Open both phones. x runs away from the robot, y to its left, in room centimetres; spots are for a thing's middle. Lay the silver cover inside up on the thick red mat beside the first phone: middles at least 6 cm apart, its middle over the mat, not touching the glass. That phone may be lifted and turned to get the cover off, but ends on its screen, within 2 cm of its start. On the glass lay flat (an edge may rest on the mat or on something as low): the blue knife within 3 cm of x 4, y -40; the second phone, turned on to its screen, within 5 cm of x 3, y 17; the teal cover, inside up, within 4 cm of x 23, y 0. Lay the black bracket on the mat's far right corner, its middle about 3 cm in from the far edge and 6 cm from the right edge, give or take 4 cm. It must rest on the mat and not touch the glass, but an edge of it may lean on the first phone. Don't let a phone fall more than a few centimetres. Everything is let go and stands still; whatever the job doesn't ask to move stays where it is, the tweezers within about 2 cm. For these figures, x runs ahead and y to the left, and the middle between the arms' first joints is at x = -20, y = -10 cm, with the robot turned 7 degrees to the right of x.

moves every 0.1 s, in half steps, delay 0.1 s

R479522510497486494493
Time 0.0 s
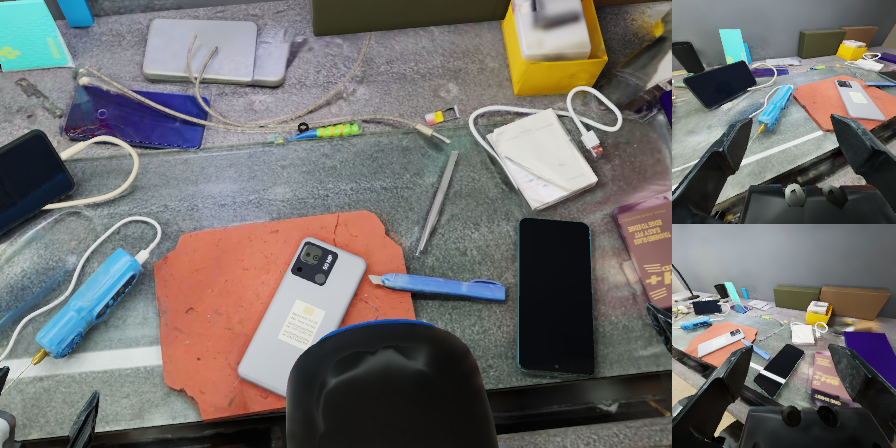C566 R572678313451524584587506549082e580690244 L434702296527527592596499472082e455711236

R456544519492470485493
R430568531488454477486
R416582535485444470490
R410590536483440470484
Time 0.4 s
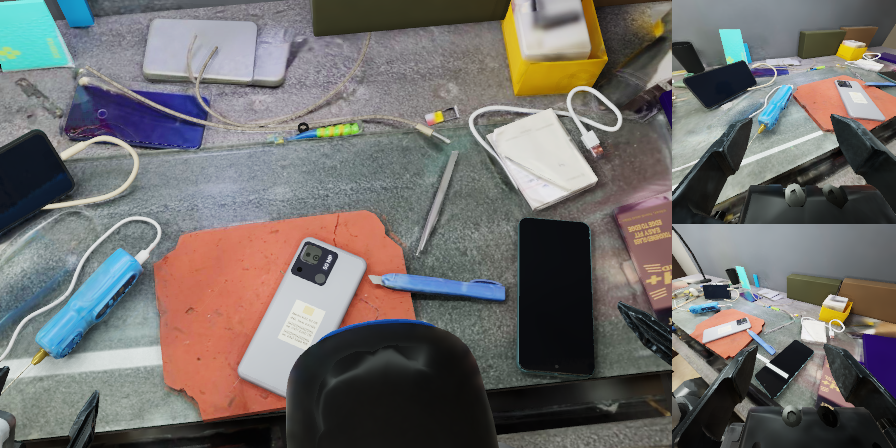C566 R565686317440532573577502563070e581690247 L434702296527527592596499472082e455711236

R410594534483440468489
R412596535483442470484
R412596533481440470490
R418592531481444472486
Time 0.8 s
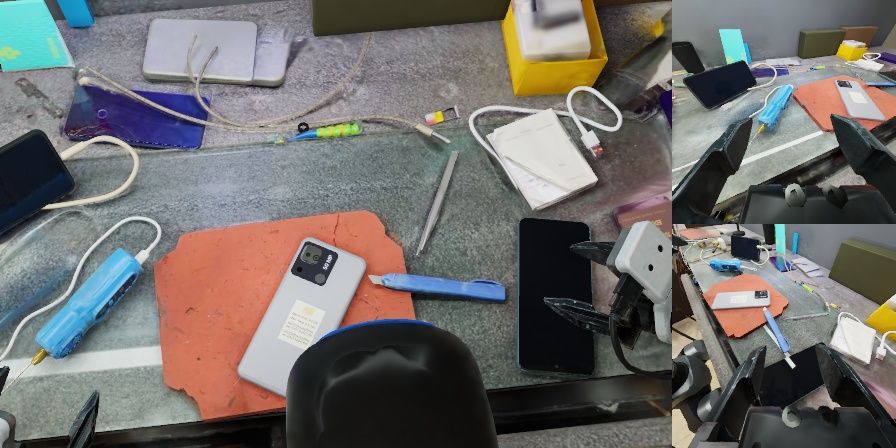C566 R547703325424552540545497589048e585688263 L434702296527527592596499472082e455711236

R425590528483448472491
R444576518484460478491
R459562510486468480495
R480536502491482489500
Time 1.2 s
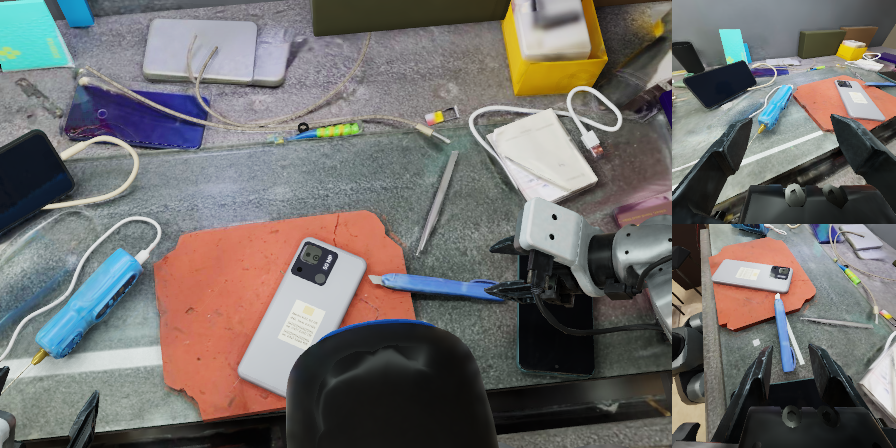C566 R536715330425565515520501598035e585686278 L434702296527527592596499472082e455711236

R490514501498492496500
hold
R498492504
R498490504
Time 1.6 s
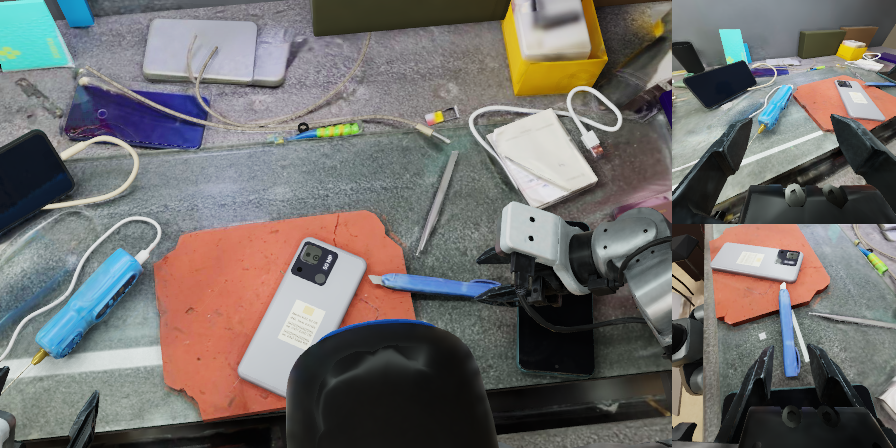C566 R535718329426567511517503598035e584687281 L434702296527527592596499472082e455711236

R498490504
R495490506
R495488506
R495488506
R497488506
R497490506
R497490506
R497488508
R487502509506492501500
R479518510508484501500
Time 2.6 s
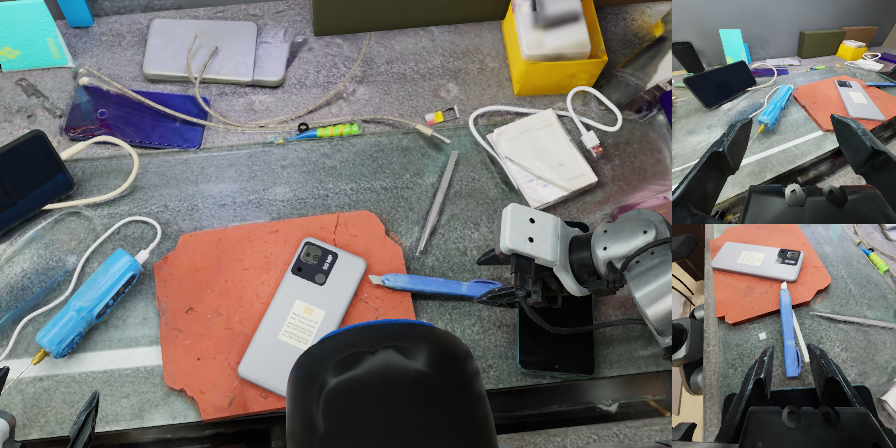C566 R535719329426567511517503598035e583687281 L434702296527527592596499472082e455711236

R479524510508484499500
R487524509506488499500
R491518507506492499500
R493516507506496501500
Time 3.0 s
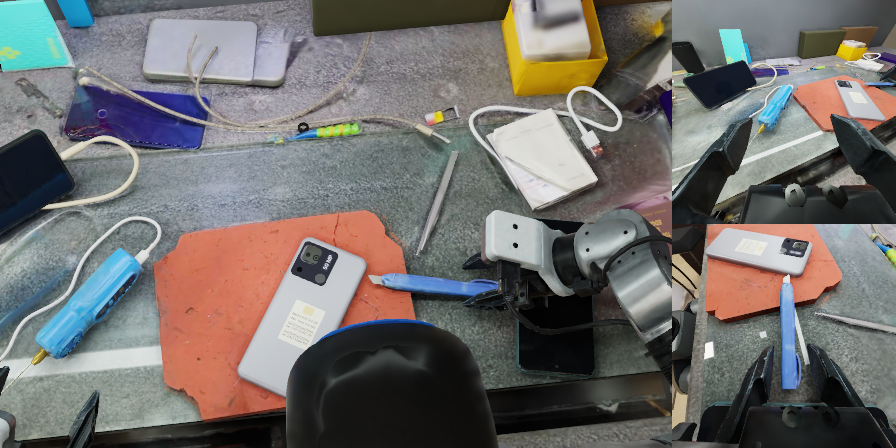C566 R532725330426567506510502599035e581690282 L434702296527527592596499472082e455711236

R495504506506496501500
R497496506506498501500
R500496504504498500466
R500496504502500500466
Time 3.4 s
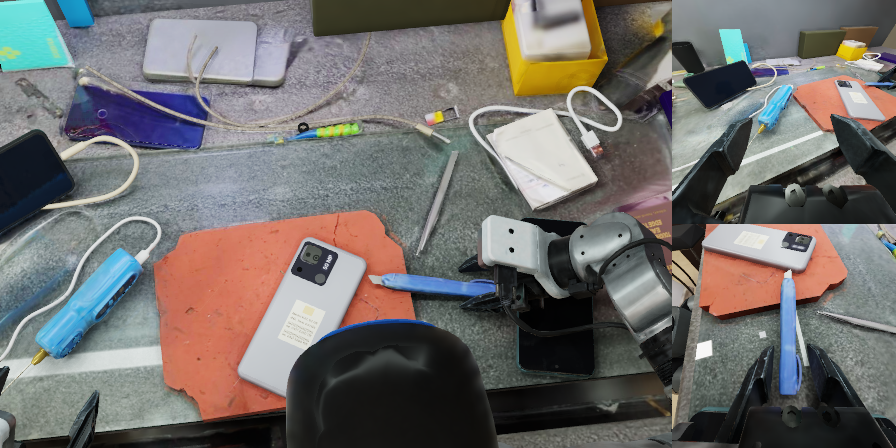C566 R532726330425566507509500600021e580691283 L434702296527527592596499472082e455711236

R498494502502500500479
R498494502502500500486
R498494502502500500486
R498494502502498500486
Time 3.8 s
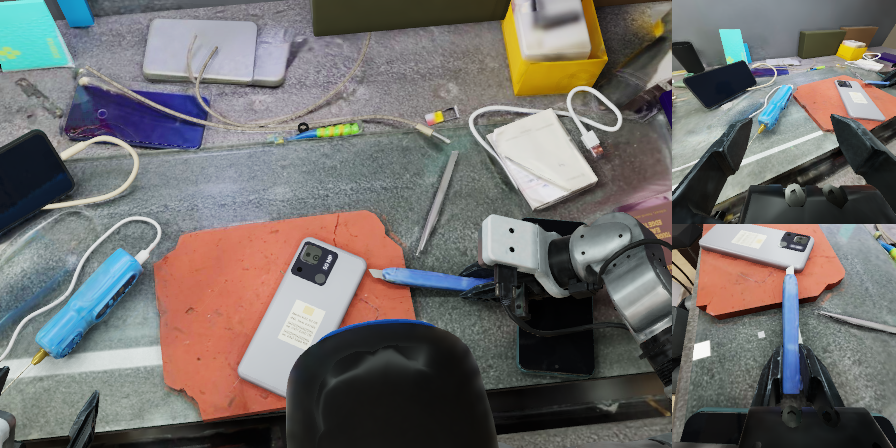C566 R532726330425566507509500600015e580691283 L434702296527527592596499472082e455711236

R498494502
R498496502
R498494502
R498494502
R498494502
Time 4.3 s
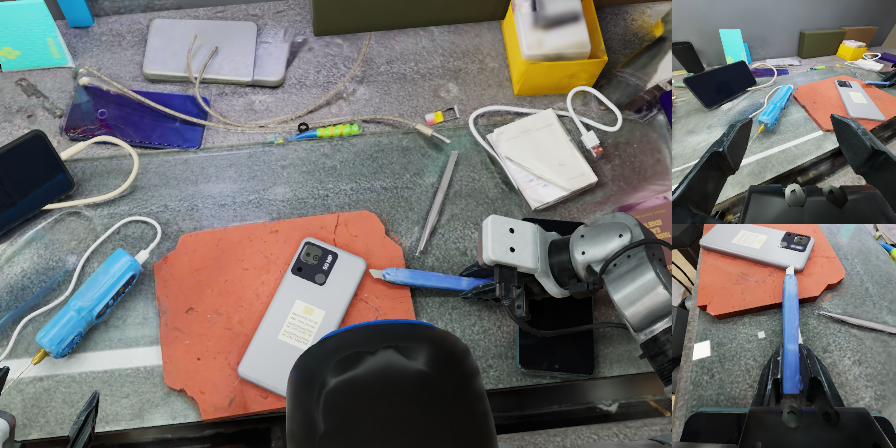C566 R532726330425566507509500600015e580691283 L434702296527527592596499472082e455711236

R498494502
R498494502
R498496502
R498496502
R498496502
R498496502
R498496502
R498496502
R502464502500504500490
R508432503500510500490
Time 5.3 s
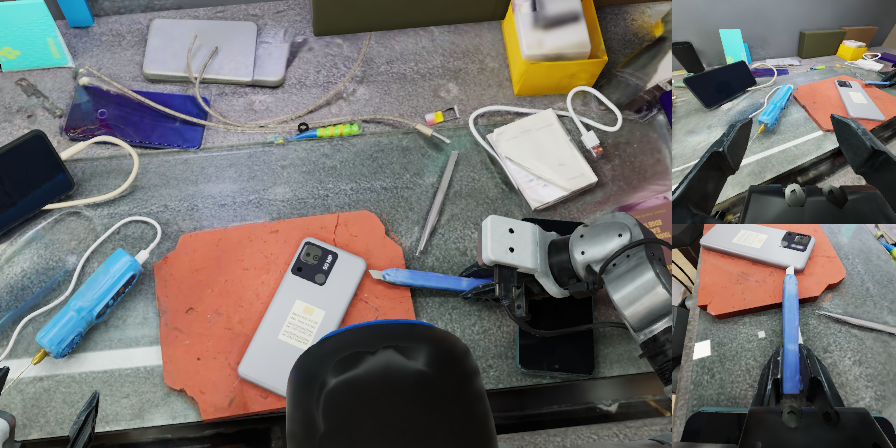C566 R532725330426567507509500600015e581690281 L434702296527527592596499472082e455711236

R534430502500536500490
R554450500498560500490
R572474500498574498490
R576480506500578498490
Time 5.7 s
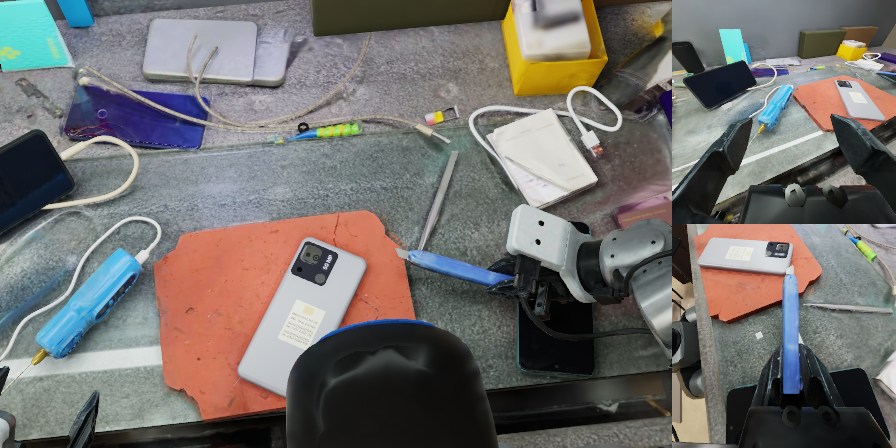C566 R541718328432569525537503593015e585687275 L434702296527527592596499472082e455711236

R580486507502578496490
R580490505500580496490
R584492503499580494490
R587496497497580494490
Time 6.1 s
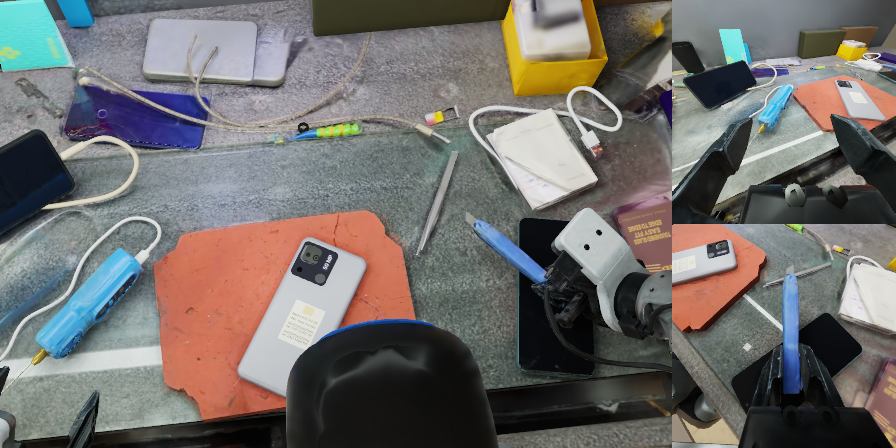C566 R554717328453571552576503565015e584691267 L434702296527527592596499472082e455711236

R589502494495580493490
R590506490493578493490
R578532488492568495490
R562556487492558499490
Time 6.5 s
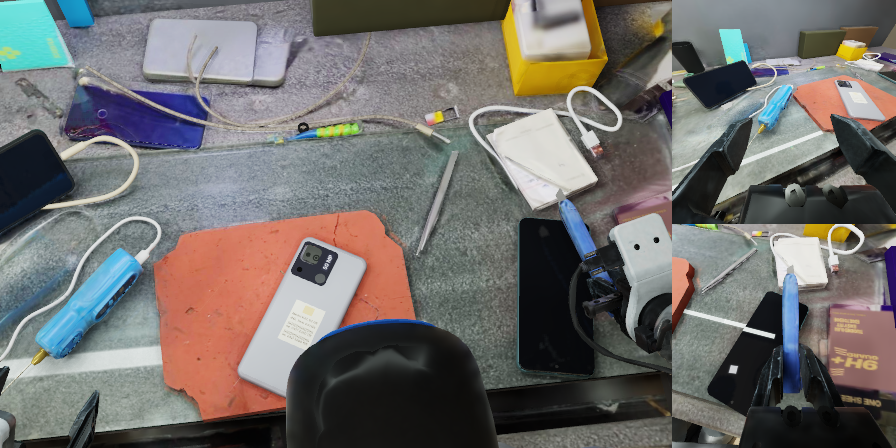C566 R569718327484574565597500524014e581696264 L434702296527527592596499472082e455711236

R537556494496536500490e488512462
R520540498498516498490e506486464
R506524501
R493516505
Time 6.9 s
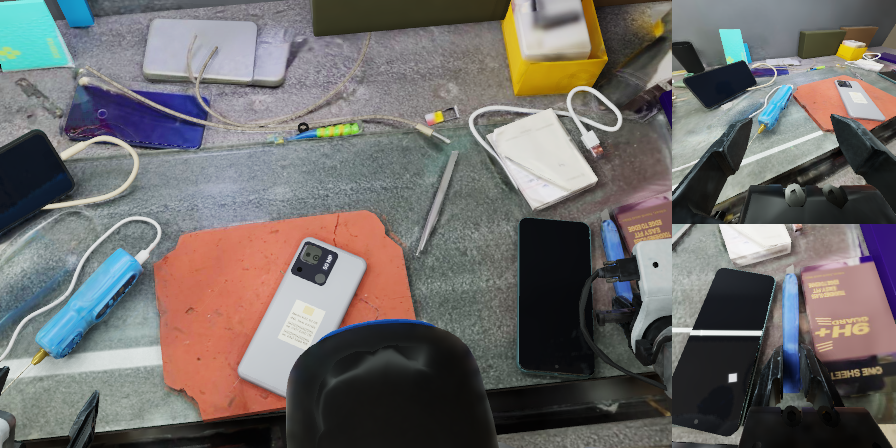C566 R575726325495575566600499508014e580697259 L434702296527527592596499472082e455711236

R498514500
R501514494e507490495
R501512490494500499515e507490495
R501512490492500499515
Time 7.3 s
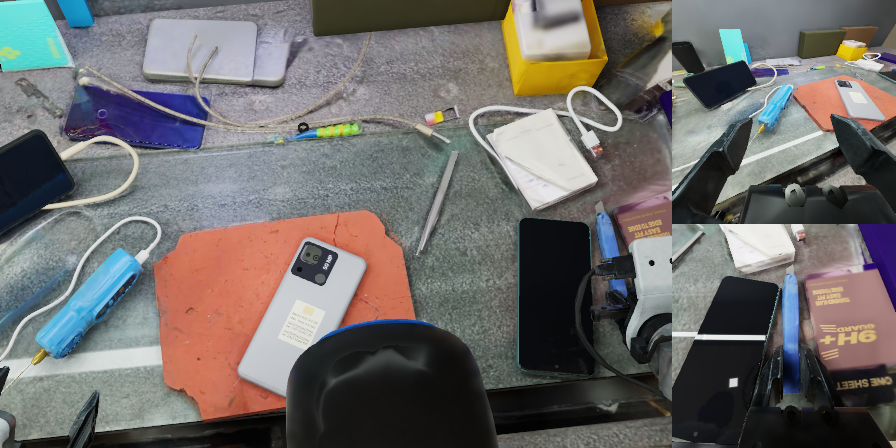C566 R574726327494573568600500509016e580696258 L434702296527527592596499472082e455711236

R503512490494502499513
R505514490494502499500
R505514490494502499500
R503514490494502499500
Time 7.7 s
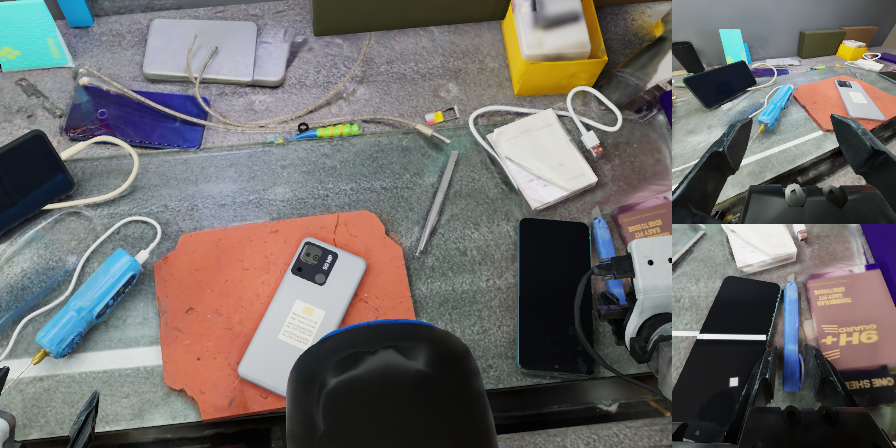C566 R573726327493573568600500510029e581696258 L434702296527527592596499472082e455711236

R503514490494502499500
R503514490494502499500
R503514488492502499500
R503514488492502499500
R503514488492502499500
R503514488494502499500
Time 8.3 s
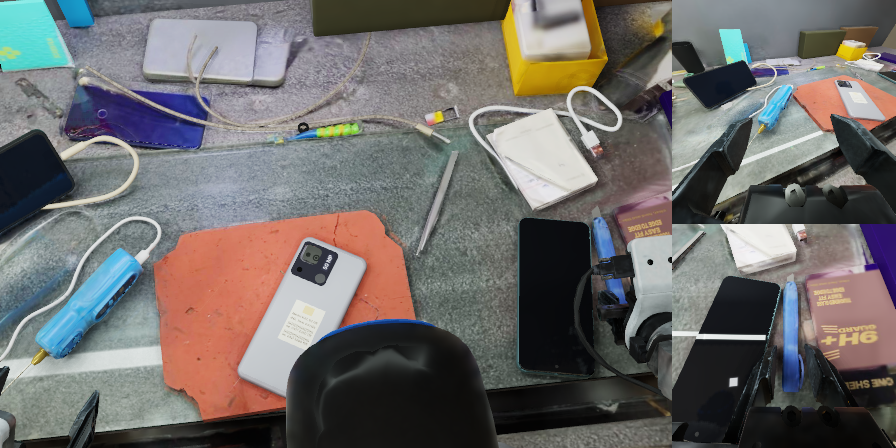C566 R573726327494573568600500509029e581696258 L434702296527527592596499472082e455711236

R505512489494502499500
R505512490494502499500
R503512490494500499500
R503514488494502499500
R503514488494502499500
R503512490494502499500
R503514488492500499500
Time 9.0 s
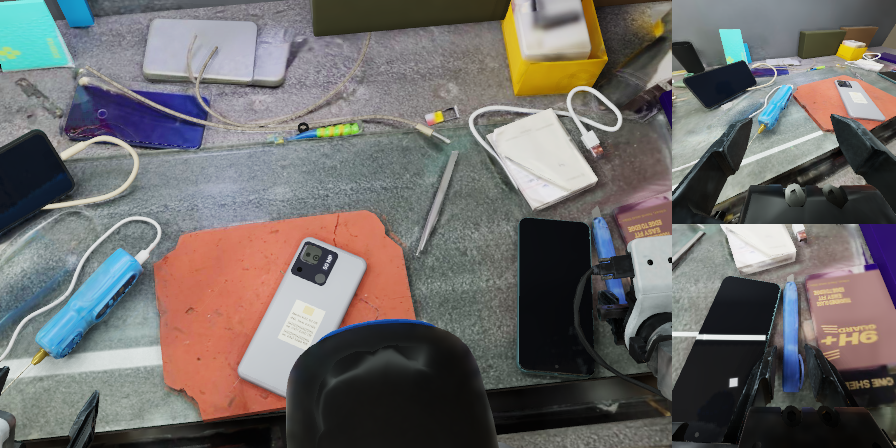C566 R573726327494573568600500509029e581696258 L434702296527527592596499472082e455711236

R503514488492500499500
R497478488494504499517
R491442487496506500517
R453434487502514502528
R422452481506520503519e548406481
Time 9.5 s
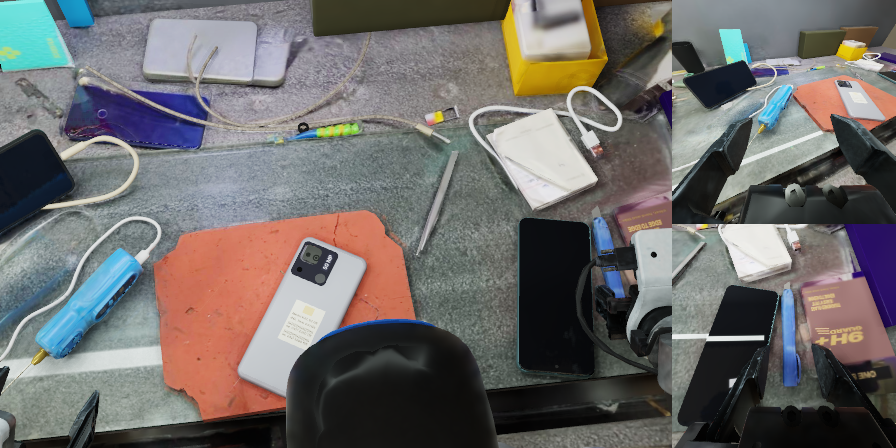C566 R573720327498573568600498505049e581696261 L434702296527527592596499472082e455711236

R402488479507526509529e536432482
R399510485511528511520
R433516491508522515511
R475514489500510504500
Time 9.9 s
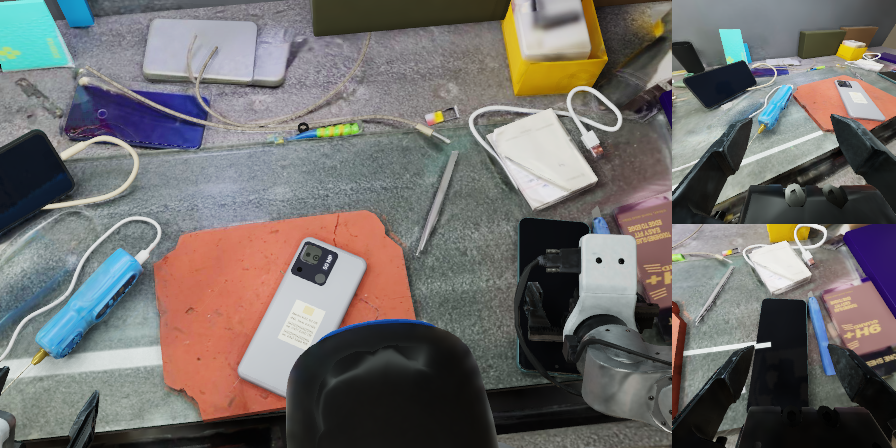C566 R556717325506568573600501491082e585689262 L434702296527527592596499472082e455711236

R501510492496506500500
R502506496
R502504496
R502504498
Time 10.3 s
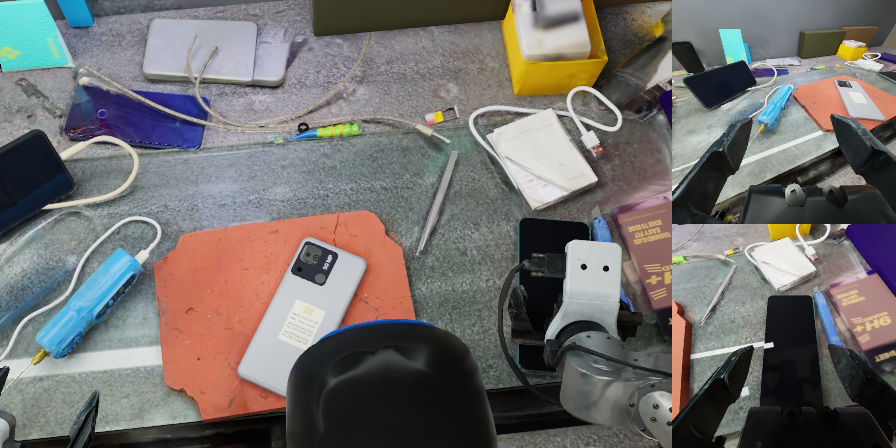C566 R556717324507569572599501489082e584691262 L434702296527527592596499472082e455711236

R502504498
R502504498
R502504498
R502504496
R502504498
R502504498
R502504498
R502504498
R502514496
R502524496
R504532496498502498495
R506536497496502498495
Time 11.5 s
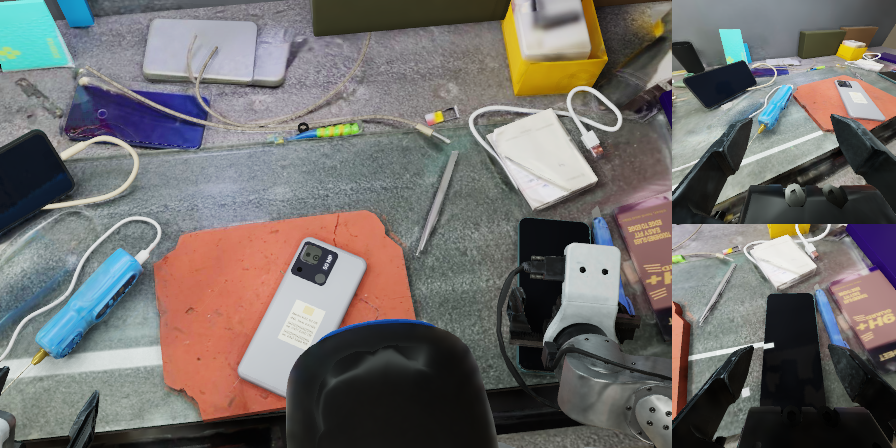C566 R556720324507569572599501489080e583693261 L434702296527527592596499472082e455711236

R504530496
R505526494
R503520494
R503516494
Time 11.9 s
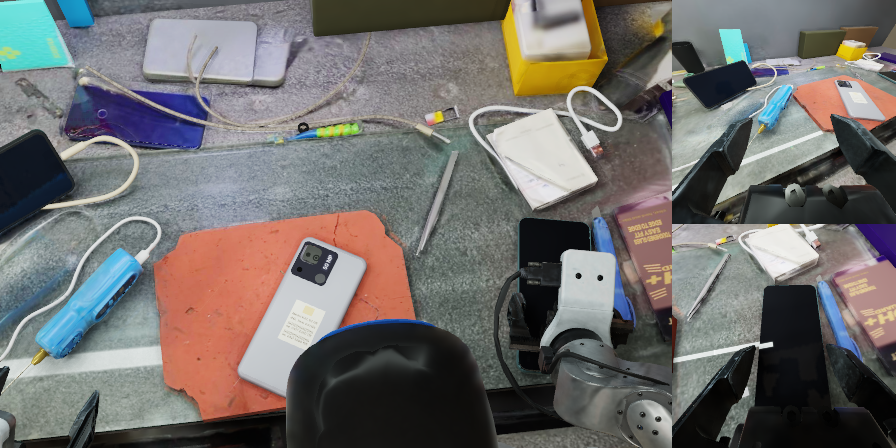C566 R557723324508569572599501488077e582695260 L434702296527527592596499472082e455711236

R502510496
R502508496
R503508494
R503508494
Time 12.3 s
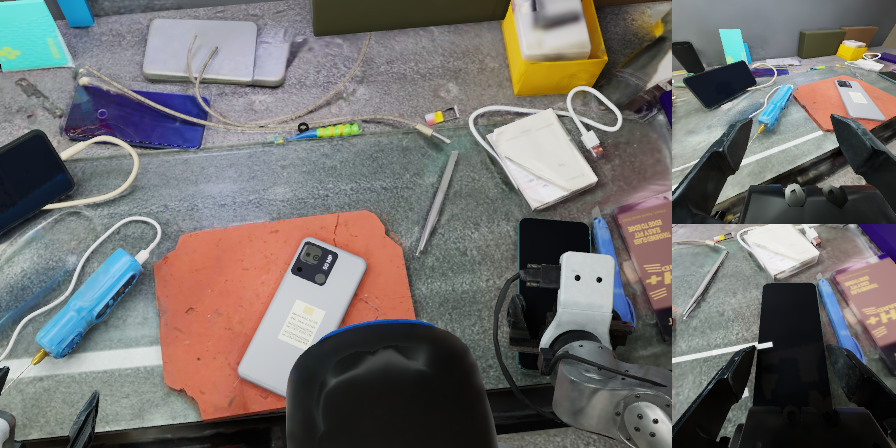C566 R557724324508569572599501488077e581695259 L434702296527527592596499472082e455711236

R501508494
R501508494
R503508494
R501508494
R501508494
R501508494
R501508494
R501508494
R501508494
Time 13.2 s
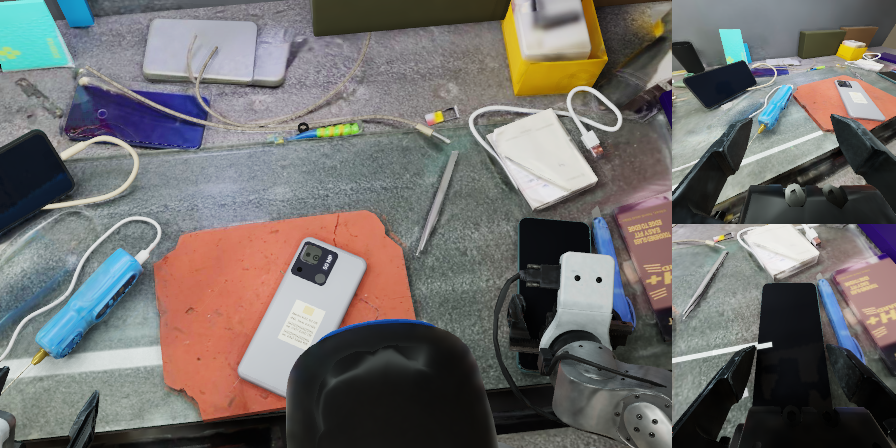C566 R557724324508569572599501488077e581695259 L434702296527527592596499472082e455711236

R501506494498500500460
R501506494498500500460
R498506496498500500460
R498506496498500500460
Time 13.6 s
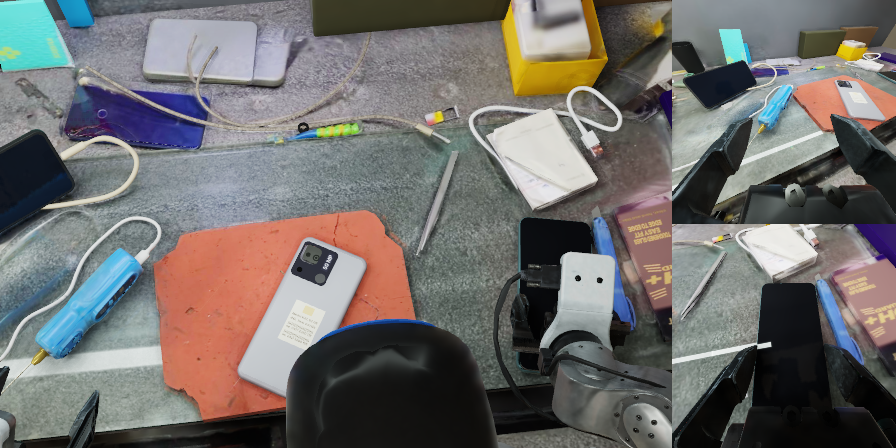C566 R557724324509568573599500488072e581695259 L434702296527527592596499472082e455711236

R499508494496500500460
R499506494
R499506494
R498506496
R498506496
R498506496
R498506496
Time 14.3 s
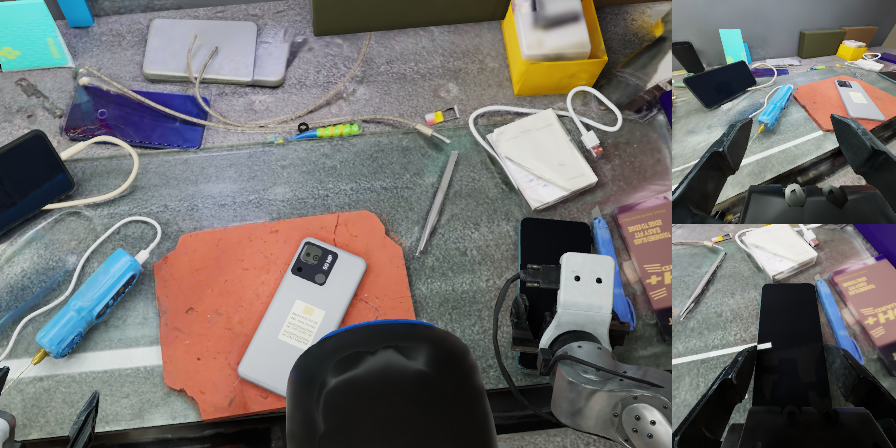C566 R557724324509568573599500488072e581695259 L434702296527527592596499472082e455711236

R498506496
R499506494
R499506494
R498506496
R500506496
R500506496
R501506494
R501498494
R500490496
R498472496
R500456498 Le499484476
R491430505508498505490 Le497480472
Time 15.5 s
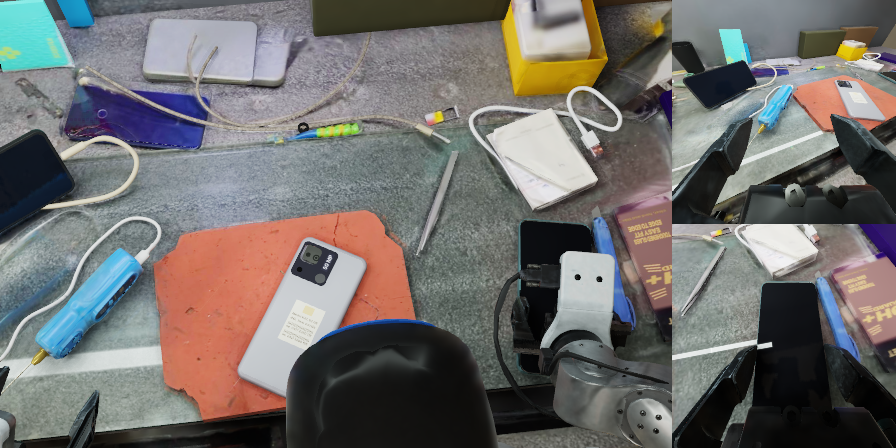C566 R557722323509571570599498489072e583691261 L434702296527527592596499473082e455711235

R485416508511496511490
R456418517519488526490e543358515 L502496504
R426424528529482543490e510460503
R399428537541476563490 Le496486483
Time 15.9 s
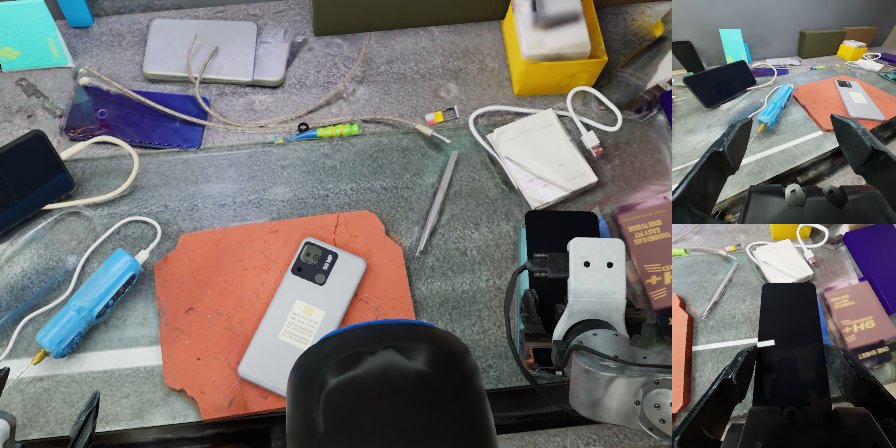C566 R552711324497567574599511494072e589675264 L434702296527527592596499472082e455708232

R408440528539468547490 Le496484479
R411452520536466540490e478566500
R417458521536468538490e479546504 L500496502
R415458523536470542490 L512484521505512487500
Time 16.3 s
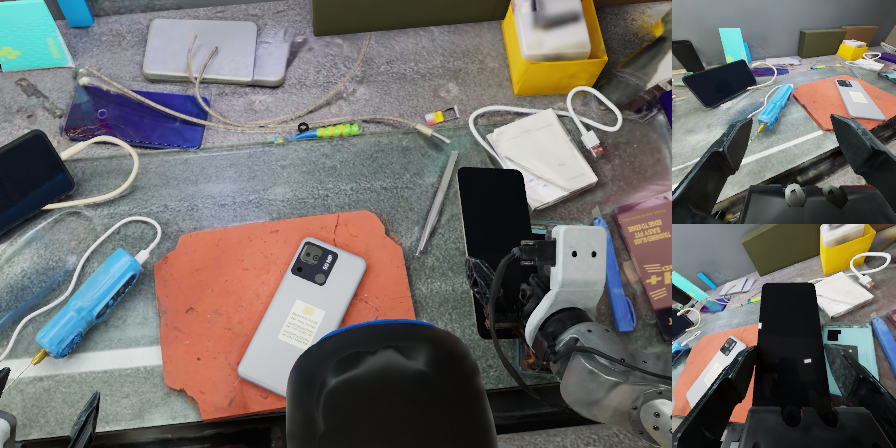C566 R535704329465547581591538517072e584690263 L434702296527527592596499472082e453707231

R419456527537472544490 L524472541509522473500
R419458525535472544490 L539458563513534455500
R419458523535472544490 L546456571514540445500
R419458521535470544490 L550452576514544441500e451500581
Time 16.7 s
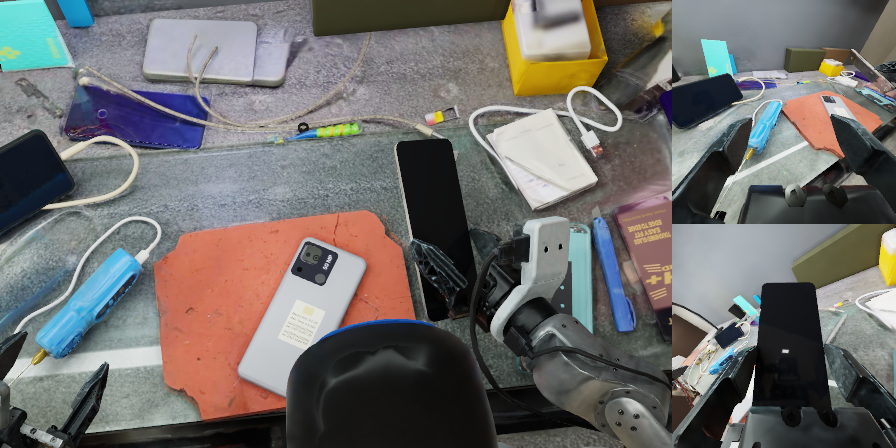C566 R520698334442518580572556540072e577700265 L440695306547512587588483455082e447708240

R419458519535470544490 L550454576512546441500e462500586
R419458519535470544490 L552452576512546441500
R419456519537470546490 L550450580514546441500
R420456517537470546490 L550452578514548443500
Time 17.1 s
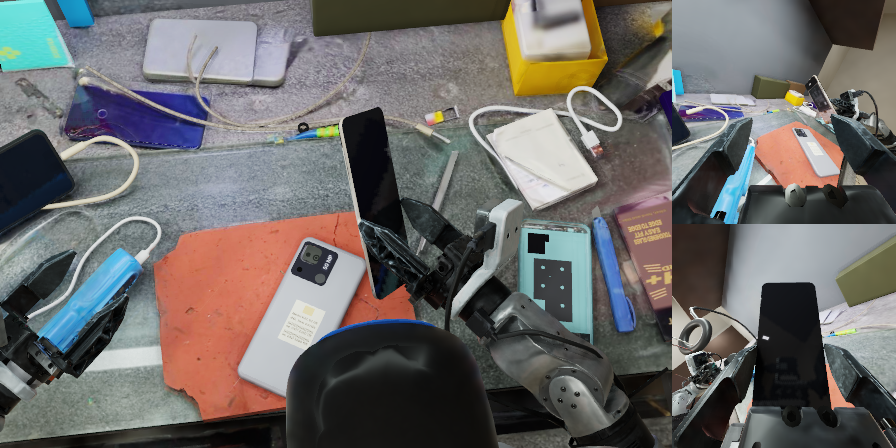C566 R506693338429490570550563559072e567708270 L447687319566487574567465434082e442708254

R420458515535472546490 L550452578514548443500
R420458513535472544490 L556452579514548443500
R422458514537470544490 L560452579516548443500
R426460512536472542490 L573462568513538457500
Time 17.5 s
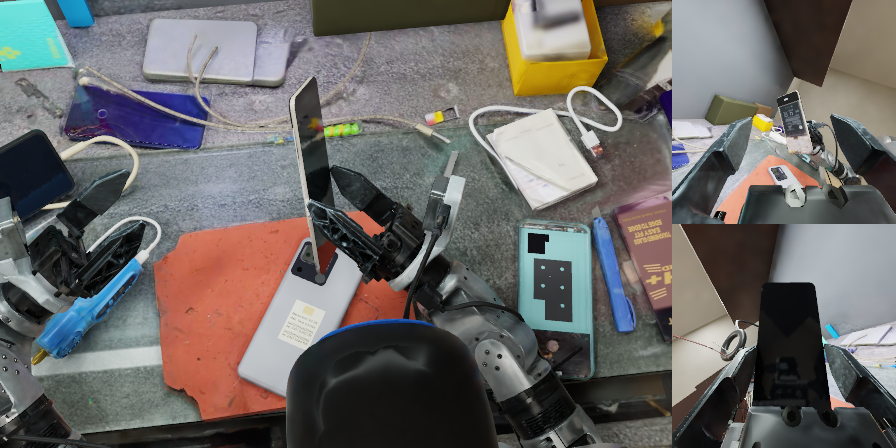C566 R489686342426454550516559579072e551712280 L457677335573452548526455415082e445707275

R430464510534474542490 L586474556509528471500
R445470504527480533490 L581486535505514489500
R459476504521486524490 L568488524504506496500
R482482500515492514490 L541488509
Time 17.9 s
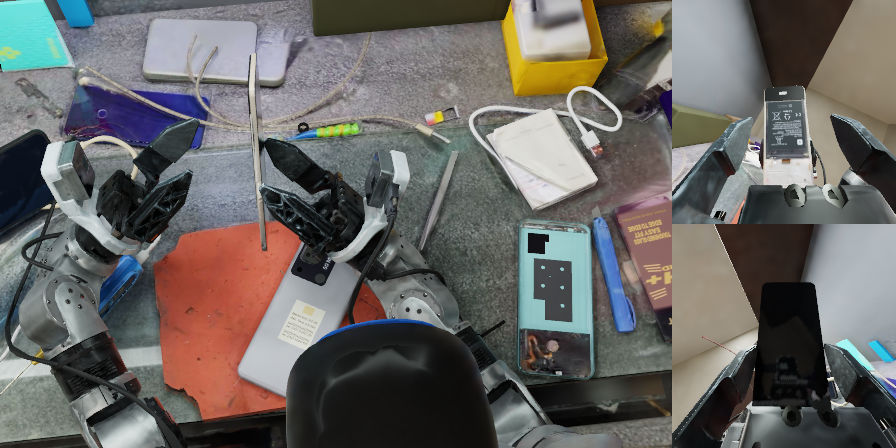C566 R479682344432434533495549587072e538710289 L469676343570441539510454412082e452707285

R492482497509496509490 L524486503506502503500e500498504
R499480492508498505490 L512486499506502505500e492494503
R497474492510498505490 L510484497506504503500
R497474492510498505490 L508486499
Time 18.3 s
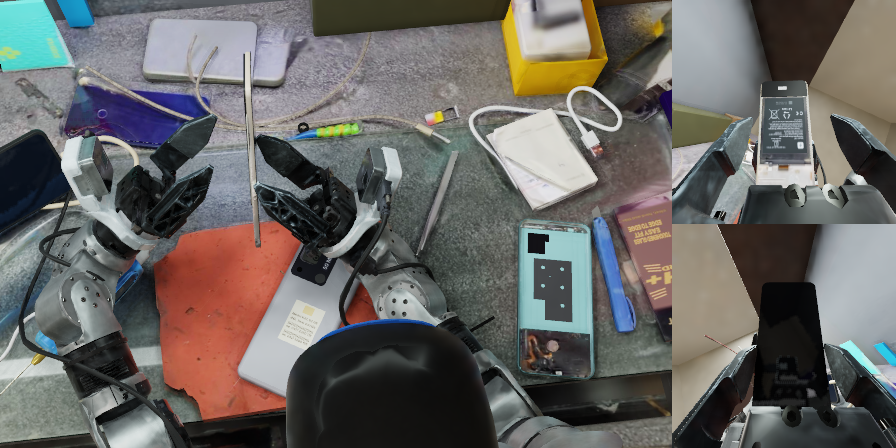C566 R478683345433433532493548588072e536708291 L471676343571441539511455412082e453707285

R495476491508498505490 L506486499
R495474491508498505490 L506486499
R495474489508498505490 L506486499
R495474489508498505490 L506486499
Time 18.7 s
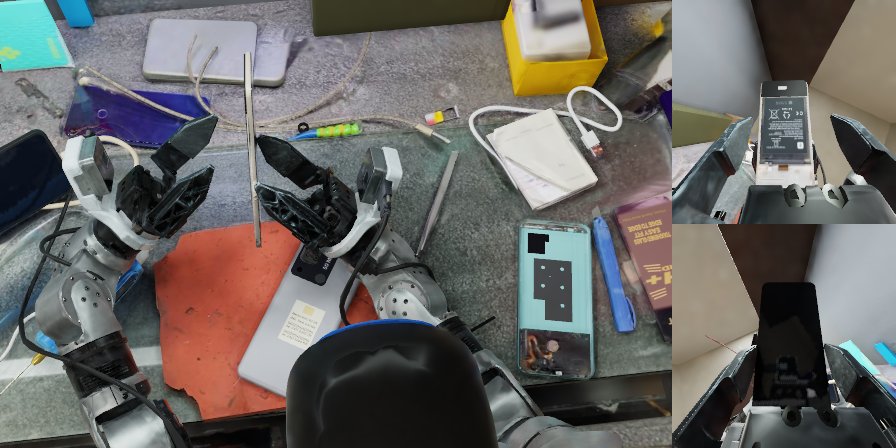C566 R478683345433433532493548588072e536708291 L472676343571442539511454412082e453707285

R495474489510498505490 L506486499
R495478489508498505490 L504486498
R495478491508498505490 L504486498
R495476489508498505490 L504488498
R495476489508498505490 L504488498
R495476489508498505490 L504488498
R495476489508498505490 L516492502504504498500
R495478489508498505490 L526498505
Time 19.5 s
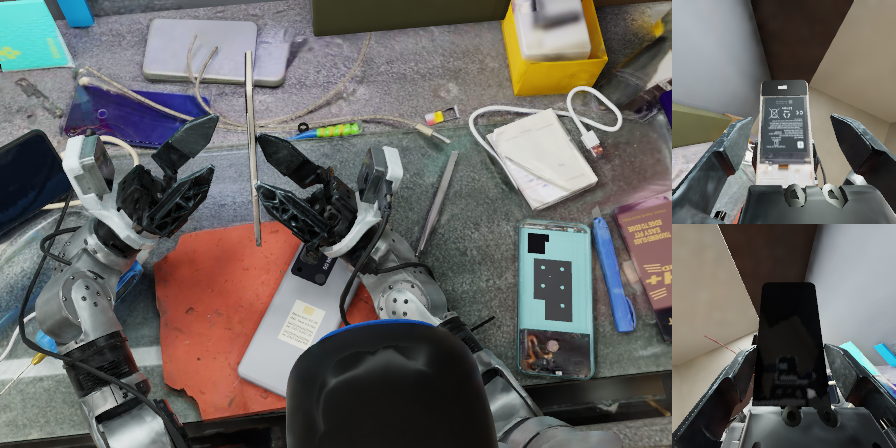C566 R478682345433432531493547588072e536708291 L472675343571441538511455411082e454707285

R495482491508498503490 L531506507500504498500
R495482493506498503490 L533512510498504500500
R495484493506498503490 L523508507
R495484493506498503490 L514502504
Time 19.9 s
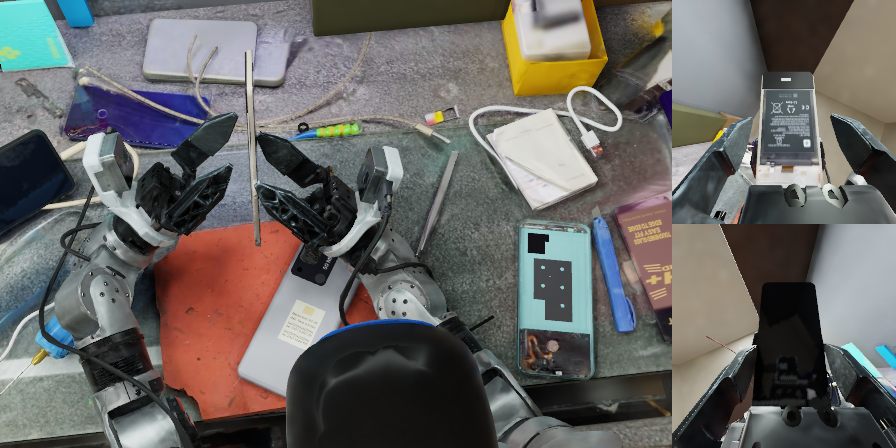C566 R478682345434432531493547588072e536708291 L476677344571440537508454411082e455708286

R495484493506498503490 L508498501
R495484493506498503490 L506498501
R495484493506498503490 L506498501
R497486494506498503490 L506498501
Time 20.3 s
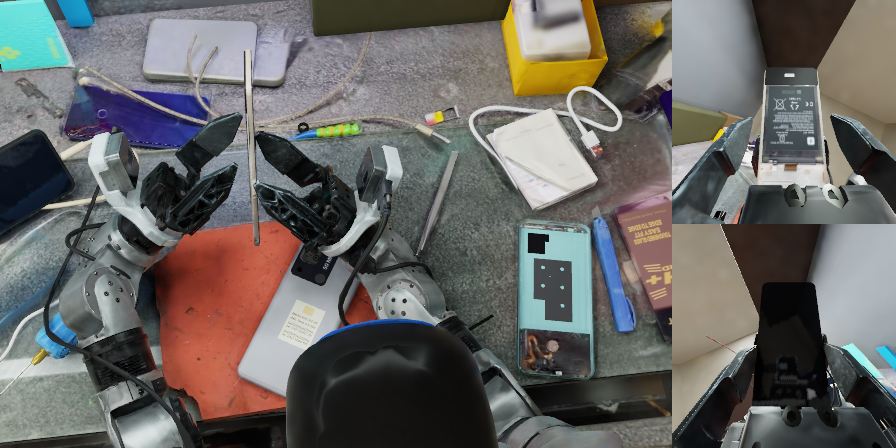C566 R478681345434431530493546589072e536708291 L477677344571441537508454412082e456708286

R498490496 L506498501
R498494496 L506496501
R498496498 L506496501
L504496500
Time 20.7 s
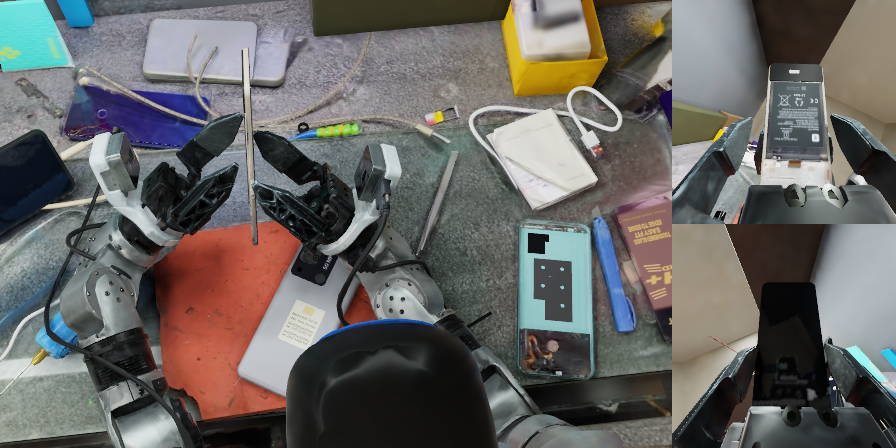C566 R478680344434430529492544589072e536708291 L477677345571441537508454412082e456708286

L504496500
L504496500
L504496500
L501490494504502502500
L497486490506504505500
L497488490506502503500
L499490494
L500492496
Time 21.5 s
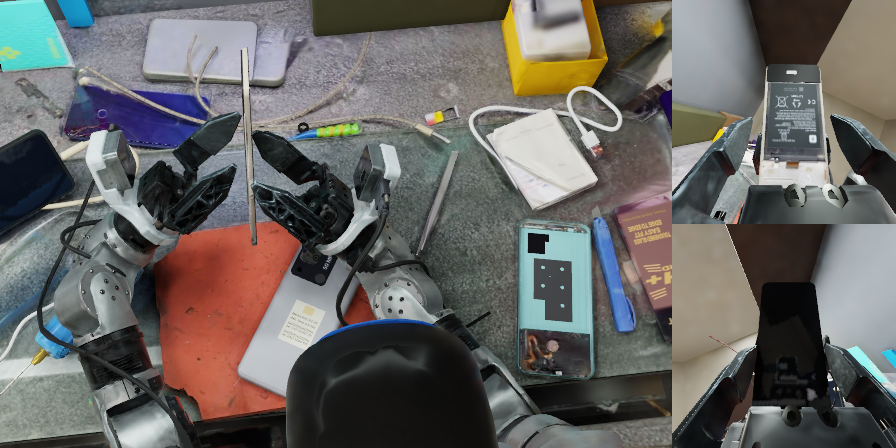C566 R478679344434430529492544589072e535708291 L477676344573441536508456411082e455708286

L498494496
L498496496
L498496498
hold
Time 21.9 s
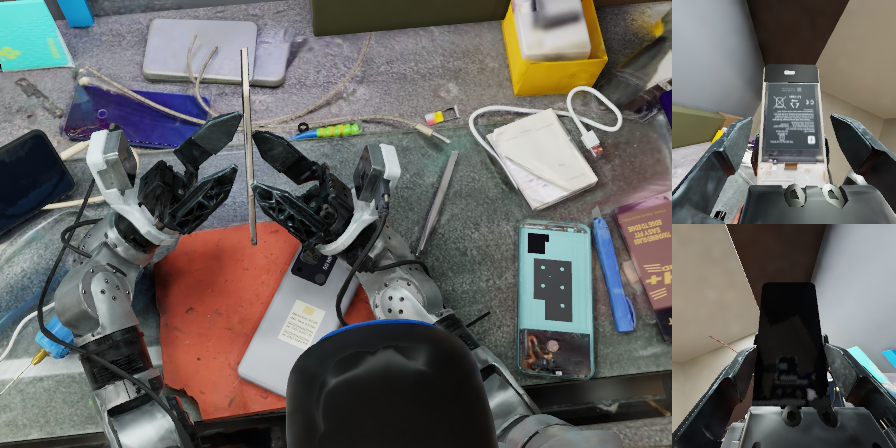C566 R478679344434430529492544589072e535708291 L477676343573441535508457410082e455708286

hold
L498496498
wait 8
L510500499
L520500500
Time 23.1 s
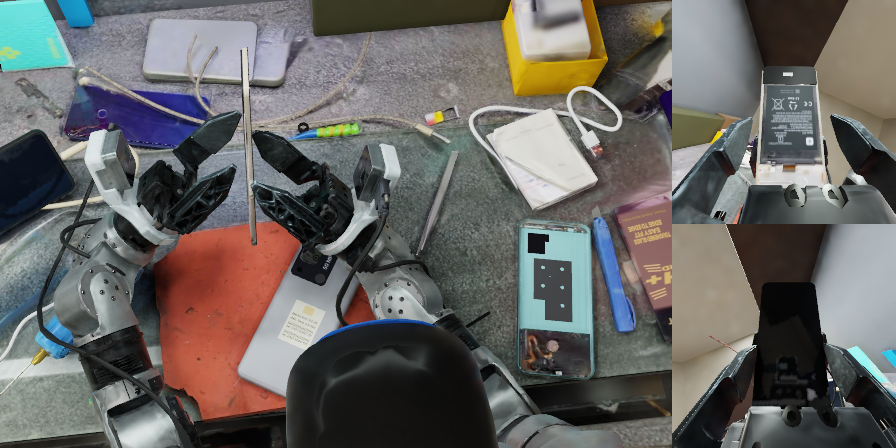C566 R478679344434430529492544589072e535708291 L477675343572441535508457410082e455708286

L516500500
L508500499
L504502500
hold
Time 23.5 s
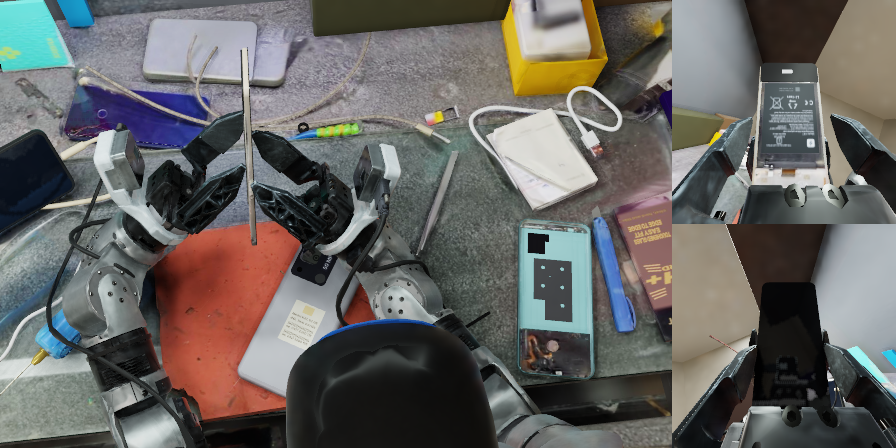C566 R478679344434430529492544589072e535708291 L479675343572440535508457410082e457708286

L504502500
L504502500
hold
hold
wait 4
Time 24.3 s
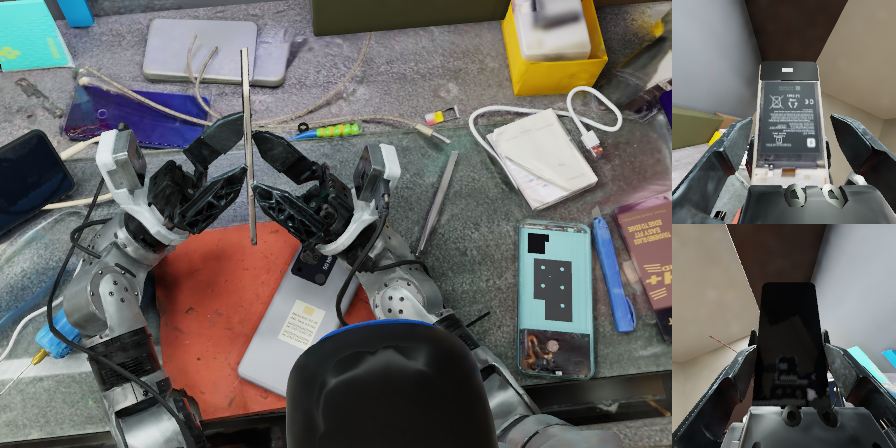C566 R478679344434430529492544589072e535708291 L479675343573441535508457410082e457708286

hold
L500500500500500500460
L500500500500500500460
L500500498500500500460
L500500498500500500460
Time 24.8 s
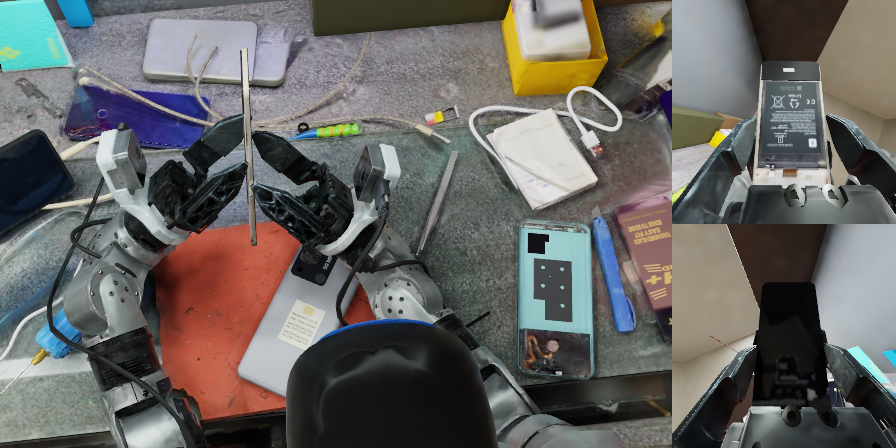C566 R478679344434430528492544589072e535708291 L479675343572441535508457410073e457708286

L500500498500500500460
hold
hold
hold
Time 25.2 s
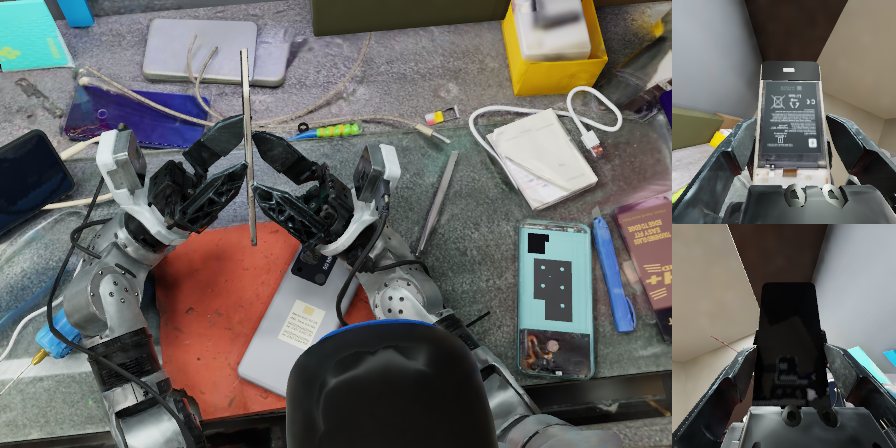C566 R478679344434430528491544590072e535708291 L479675343573441535508457410073e457708286

hold
R500500502498500500514
R500500500500500500511
R500500500500500500510
